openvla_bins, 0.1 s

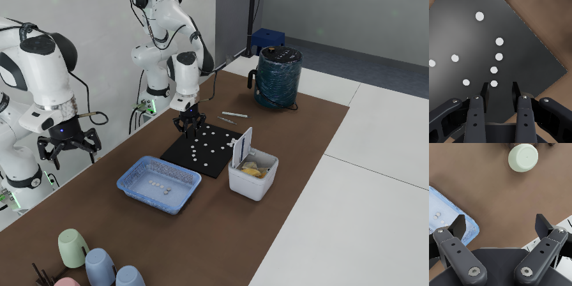R -383 61 923, -2 79 62, -95 17 -25, 88. L -101 -36 1401, 0 77 63, -95 19 -23, 34. Camera 943, 1 -79 -62

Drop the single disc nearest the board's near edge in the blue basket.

128 128 128 128 128 128 255 137 116 143 128 128 128 97
